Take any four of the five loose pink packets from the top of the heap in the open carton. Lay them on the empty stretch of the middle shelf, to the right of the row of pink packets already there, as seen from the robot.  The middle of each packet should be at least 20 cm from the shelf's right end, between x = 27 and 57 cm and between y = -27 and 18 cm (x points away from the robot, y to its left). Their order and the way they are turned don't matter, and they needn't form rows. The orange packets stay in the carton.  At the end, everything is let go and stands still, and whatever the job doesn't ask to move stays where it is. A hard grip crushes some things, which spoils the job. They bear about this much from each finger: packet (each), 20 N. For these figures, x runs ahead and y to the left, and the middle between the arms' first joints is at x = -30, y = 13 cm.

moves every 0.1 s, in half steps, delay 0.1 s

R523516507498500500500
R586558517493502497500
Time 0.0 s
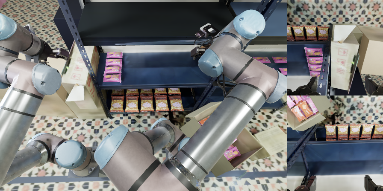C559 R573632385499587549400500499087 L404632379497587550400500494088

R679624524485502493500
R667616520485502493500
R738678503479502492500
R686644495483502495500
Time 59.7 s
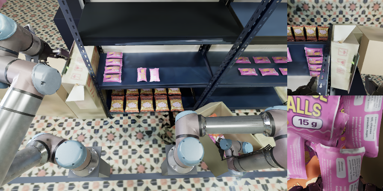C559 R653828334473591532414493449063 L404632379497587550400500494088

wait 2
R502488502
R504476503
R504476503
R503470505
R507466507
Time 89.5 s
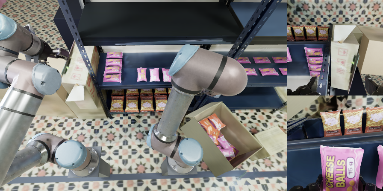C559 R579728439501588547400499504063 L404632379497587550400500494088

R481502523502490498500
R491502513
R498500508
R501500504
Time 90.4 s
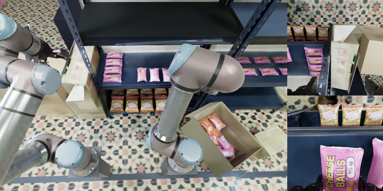C559 R575728443499588548400500497063 L404632379497587550400500494088

R500518500
R500518500
R500516500
R498516500
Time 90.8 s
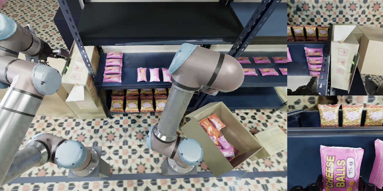C559 R575730444499588548400500497063 L404632379497587550400500494088

R498514500
R498512500
R498512500
R500510500
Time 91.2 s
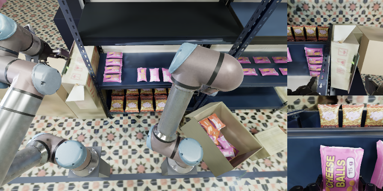C559 R575732444499588548400500497063 L404632379497587550400500494088

R500510500
R500508500
R500508500
R500508500
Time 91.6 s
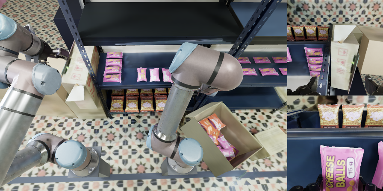C559 R575733444499588548400500497063 L404632379497587550400500494088

R500508500
R500508500
R500508500
R500508500
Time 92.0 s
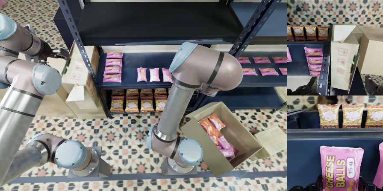C559 R575734444499588548400500497063 L404632379497587550400500494088

R500508500
R498506500
hold
hold
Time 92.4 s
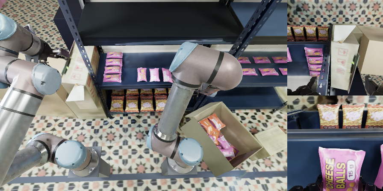C559 R575735444499588548400500497063 L404632379497587550400500494088

hold
hold
hold
R500500498500500500513
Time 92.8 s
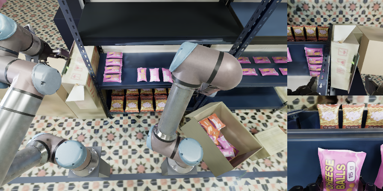C559 R575735444499588548400500497063 L404632379497587550400500494088

R500500498500500500513
R500500498500500500513
R500500498500500500513
R500500500500500500505
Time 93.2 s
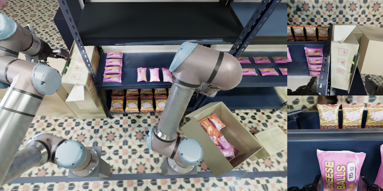C559 R575735444499588548400500497073 L404632379497587550400500494088

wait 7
R501488496
R502476492
R500466488
R501460482
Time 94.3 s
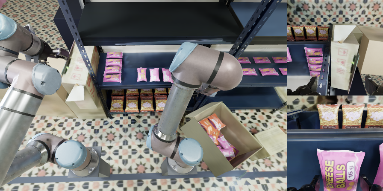C559 R575734444499587548400500497076 L404632379497587550400500494088

R500460478
R500458478
R501458476
R501458476
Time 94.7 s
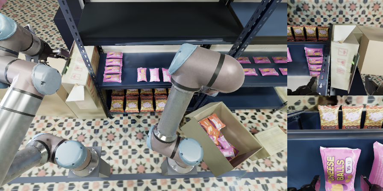C559 R575729442499587549400500497076 L404632379497587550400500494088

R501458476
R500470482
R501480486
R500490492
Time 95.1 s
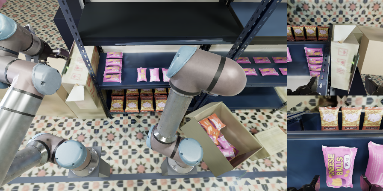C559 R575724439499587549400500497076 L404632379497587550400500494088

R501496494
R501498496
hold
R504494489
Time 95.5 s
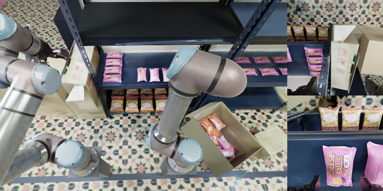C559 R575723439499587548400500497076 L404632379497587550400500494088

R519480467
R536458432
R552436390498500500500
R562422351
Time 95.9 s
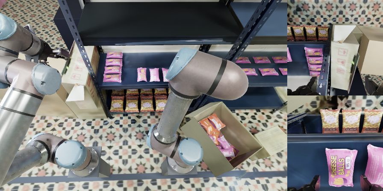C559 R577721435499588548400500497076 L404632379497587550400500494088

R559418320
R547424299
R530440294
R512458303
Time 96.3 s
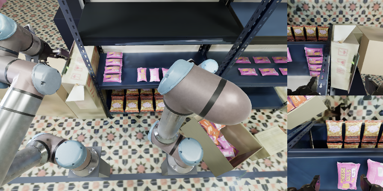C559 R585711415499588548400500497076 L404632379497587550400500494088

R497478324
R487492357502500500500
R486500395
R488504435
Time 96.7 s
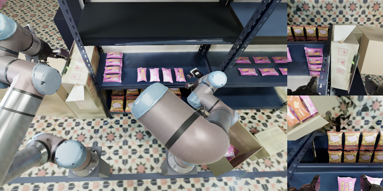C559 R585707393499588548400500497076 L404632379497587550400500494088

R493504464
R496504481
R498502491
hold
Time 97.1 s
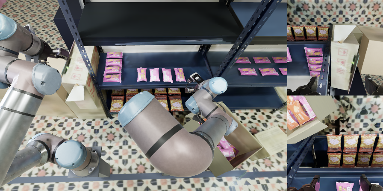C559 R584707387499588548400500497076 L404632379497587550400500494088

hold
hold
hold
hold
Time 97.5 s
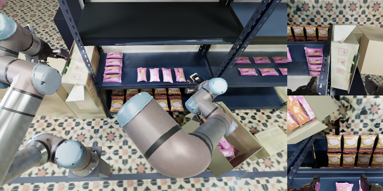C559 R584707386499588548400500497076 L404632379497587550400500494088

hold
hold
hold
hold
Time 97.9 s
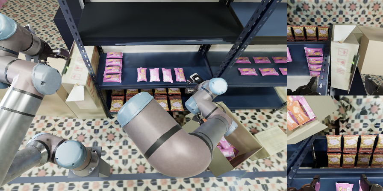C559 R584707386499588548400500497076 L404632379497587550400500494088

hold
hold
hold
hold
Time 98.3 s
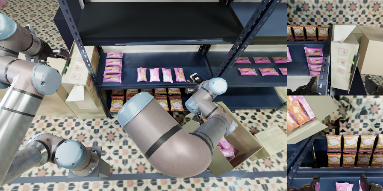C559 R584707386499588548400500497076 L404632379497587550400500494088

hold
hold
hold
hold
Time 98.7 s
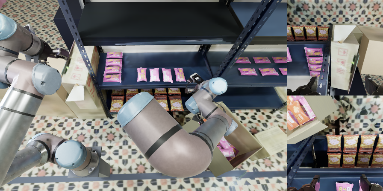C559 R584707386499588548400500497076 L404632379497587550400500494088

done
